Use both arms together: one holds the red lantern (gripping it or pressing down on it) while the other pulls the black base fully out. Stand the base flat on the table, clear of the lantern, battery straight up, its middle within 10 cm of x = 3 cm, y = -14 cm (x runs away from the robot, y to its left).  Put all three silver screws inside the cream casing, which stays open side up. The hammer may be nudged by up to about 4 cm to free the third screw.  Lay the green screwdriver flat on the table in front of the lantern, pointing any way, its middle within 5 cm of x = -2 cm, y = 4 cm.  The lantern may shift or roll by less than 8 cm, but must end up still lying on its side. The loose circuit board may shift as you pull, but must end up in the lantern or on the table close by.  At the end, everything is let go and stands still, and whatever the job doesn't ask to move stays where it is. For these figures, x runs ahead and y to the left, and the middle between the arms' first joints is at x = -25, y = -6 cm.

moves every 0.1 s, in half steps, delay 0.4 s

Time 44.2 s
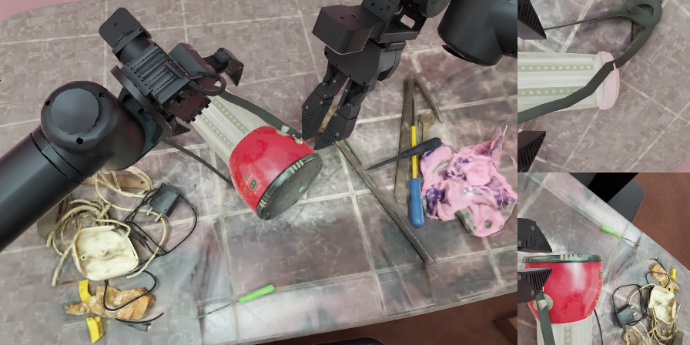C568 R522648321468586461436511576019e608583287 L480661345515594531573469561103e414611256

hold
hold
hold
hold
hold
hold
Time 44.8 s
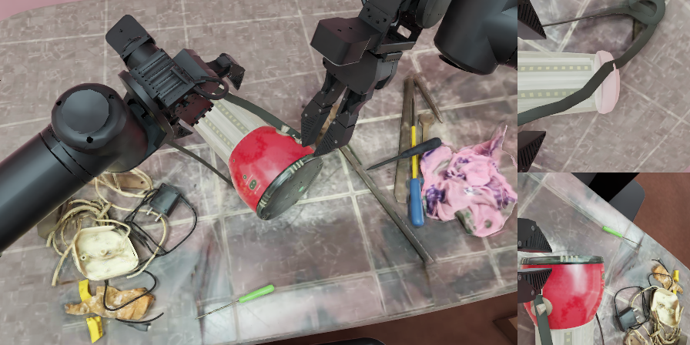C568 R522651320468586461436511576019e608584287 L481665346515594530573469561103e415611257

R496502498 L503522506
R495504493 L507546513
R495508491 L513564511
R497510492 L511562511
R499512494 L509552509
R499508494 L506528505
R498506496 L508522503
R498506496 L507524507
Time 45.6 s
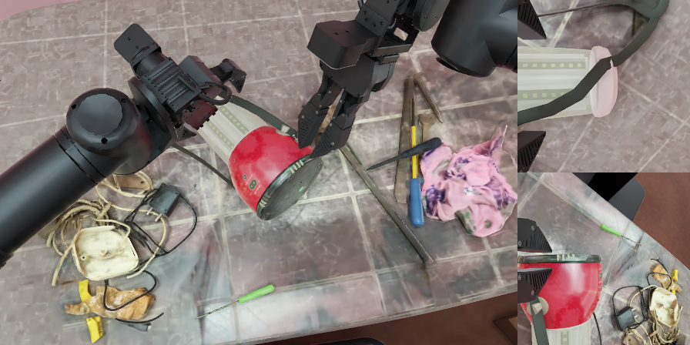C568 R521652320468586461436510576019e608585287 L481673349515594531572469561103e417613258

R500508496 L508528503
R500508496 L506524503
R500506496 L508518501
R500504496 L506514501
R500506496 L504508498500500500460
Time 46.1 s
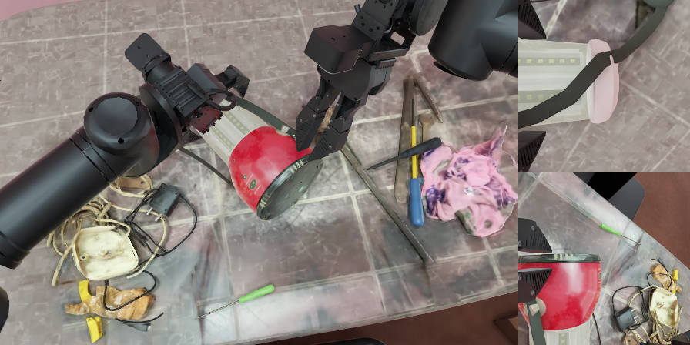C568 R520653319468586461436510576019e608585287 L482680351514594530572469562103e420615259

R501510494 L504504496500500500460
R499512494 L504502496500502500460
R499510494 L506502497500502500460
R499510494 L506504497500502500460
R499512492 L504506496500502500460
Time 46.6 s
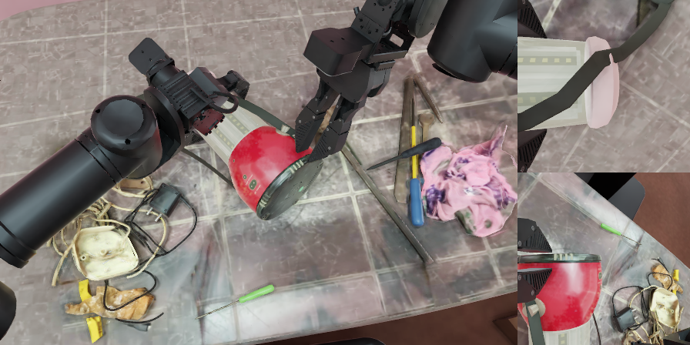C568 R520653319468586461436510576019e608585287 L482683352514594530572469562098e422616260

R499512492 L504506496
R499512490 L504506496
R501512490 L504506496
R501512490 L505506494
R501512490 L505506494
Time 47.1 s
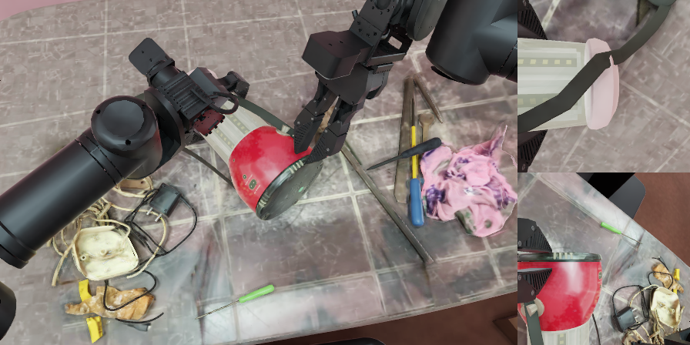C568 R520654319467586462436510576019e608586287 L483683352514594531572469561097e422616260

R501512490 L504506496
R501512490 L504506496
R501512490 L505506494
R501512490 L505506494
R501512490 L504506496
R501512490 L505506494
R501512490 L505506494
R501512490 L505506494
R505508488 L505506494
R510506485 L505506494
R512506481 L504506496
R512508481 L504506496
R510510481 L502502496
R510510481 L502500498502500502490
R508510483 L498496502504500504490
R506512484 L496492504505500507490
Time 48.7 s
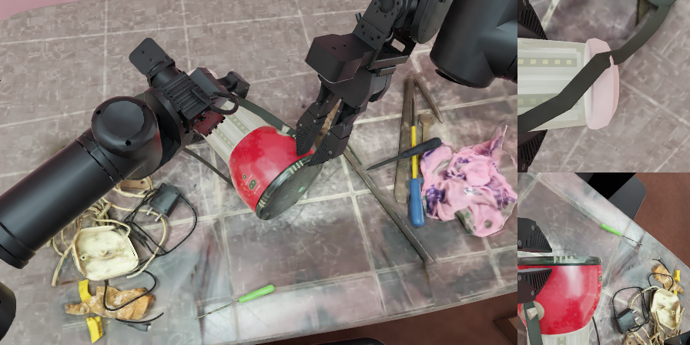C568 R521654318467587462436509576020e609586286 L483683353514594531573469561097e422616260

R503512488 L491488507507500507490
R501512490 L489486511507500507490
R499512492 L487490511504498504490
R499512494 L485488513504498502490
R499512494 L484486517506498505490
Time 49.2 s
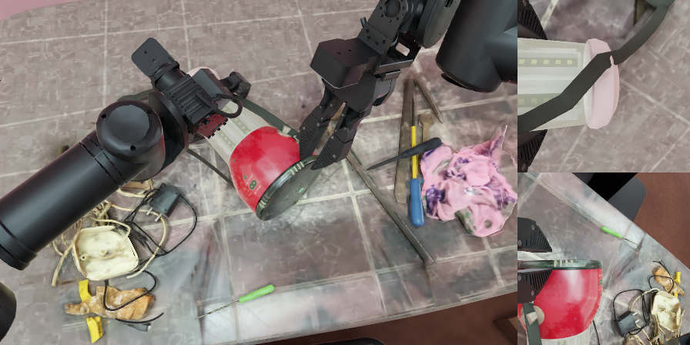C568 R522654317467587462436509577020e611585285 L483683353512594533573469560097e422616260

R501512494 L484486519506498505490
R501514494 L484486519506498503490
R501514494 L482484520506498503490
R503514492 L482484518506496503490
R503512492 L484484519506496503490
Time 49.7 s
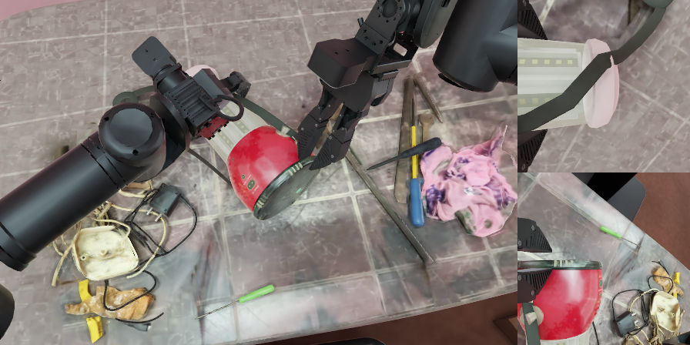C568 R521654316467586462436509576020e610586286 L482682353509593536575470559097e421616259

R505512492 L484486517
R505512490 L486486515
R505512490 L486486515
R505512492 L486486515
R505512492 L486486515
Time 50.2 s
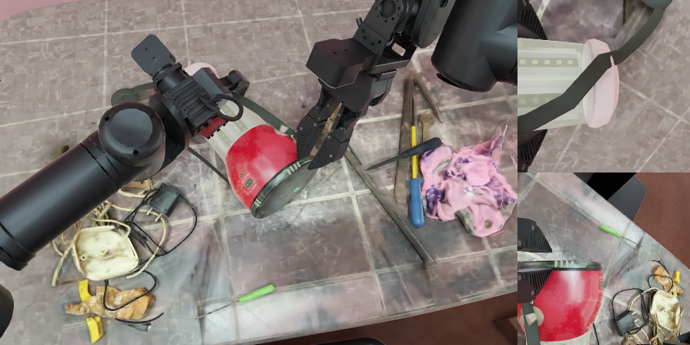C568 R521655317467586462436509576020e610586286 L481681354508592537576470558097e421616260

R505512490 L486486515
R503512490 L489488513
R503510492 L495492508
R503510492 L508498497
R503510492 L510500497
R503510492 L510500497
R503510492 L510500497
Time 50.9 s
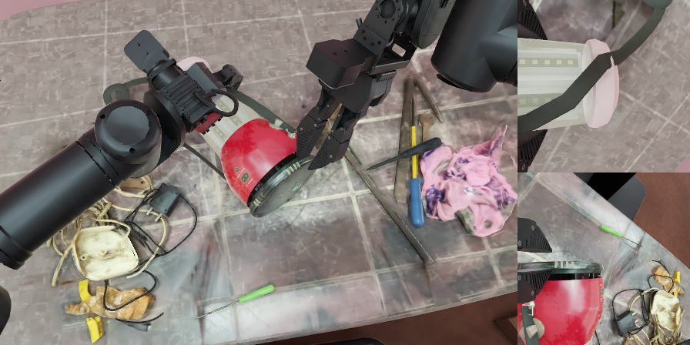C568 R521655317467586462436509576020e610586286 L478680357506592540575469559097e421615260

R503510492 L511498495
R503510492 L511498495
R503510492 L510500497
R503510492 L508500497
R503510492 L508500497
R503510492 L508500497
R503510492 L508500497
R503510492 L506500501
R503510492 L502500504
R503510492 L497498508
R503510492 L495498510
R503510492 L497498510
R503510492 L497498508
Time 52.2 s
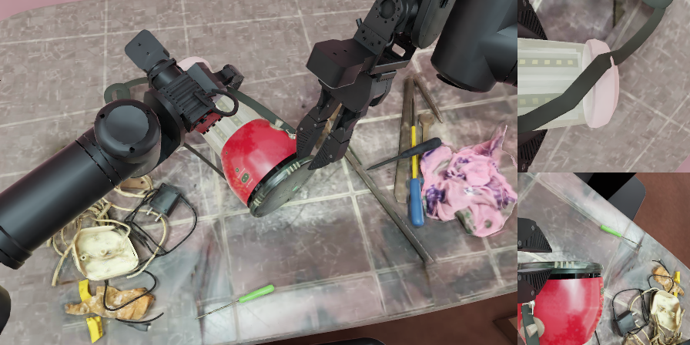C568 R521655317467586462436509576020e610586286 L479680357507592539575469559097e421615260

R503508494 L499498506
R500506496
R500502500
R498498504
R495500506498500500508
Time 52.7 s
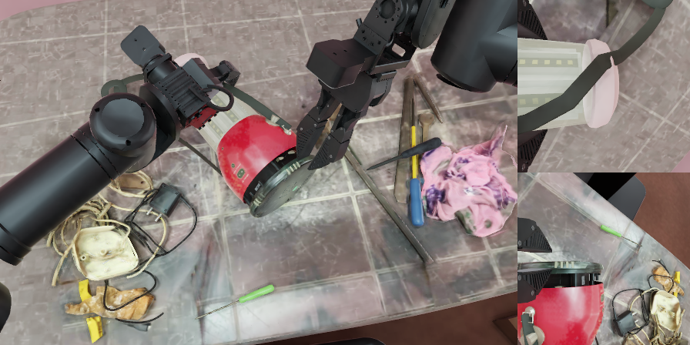C568 R521655317467586462436509576020e610586286 L477680359507592539575469559097e421614260

R493500507498500500508
R493500505498500500507
R494502503
R494504501
R494508499
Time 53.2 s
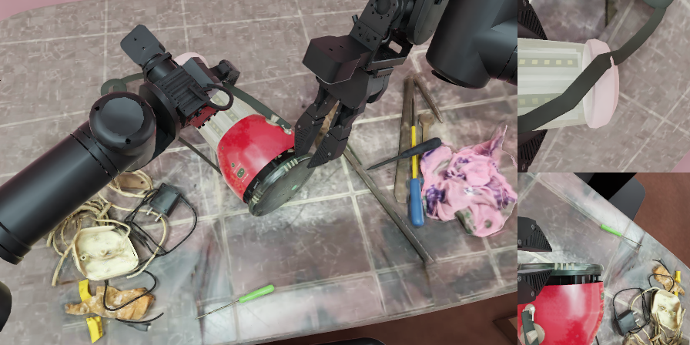C568 R520655318468586461436511576023e608586287 L477680359507592539575469559097e421614260

R494510495
R496510496
R497510494
R497510494
R497510494
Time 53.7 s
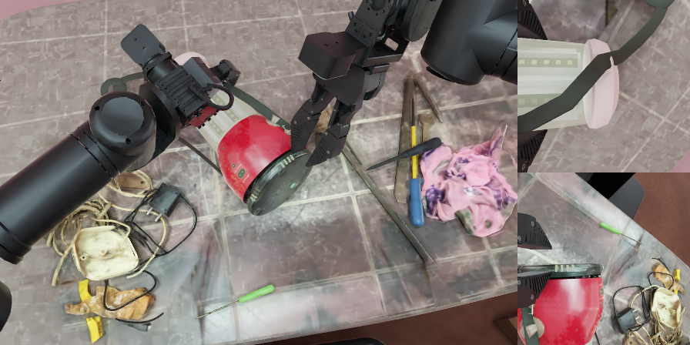C568 R519655319468586461436511576028e607586287 L477680359507592539575469559097e421614260

R497510494
R497510494
R497510494
R499510494
R499510494
R499510494
R499510494
R499510494
R499510494
R497510494500498500487
R497510494500498500487
R499510492498500500476
R501510490498500500482
R501510490498498498490
R503508490
R501508490
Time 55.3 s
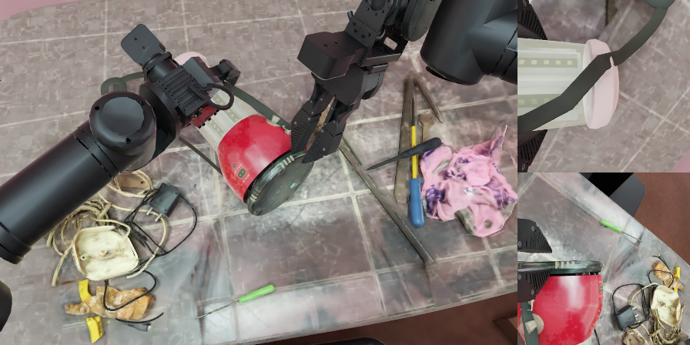C568 R519655320467586462436510576015e607586287 L477680359507592539575469559097e421614260

R501510492
R501510492
R503510492
R503510490
R503510490
R503510490
R503510490
R503510490
R503510490
R503510490
R503510490
R503510490
R503510490
R503510490
R503510490 L496500504
R503510490 L493500505
R503510490 L491500509
R503510490 L491500511
R503510490 L491502513498500500490
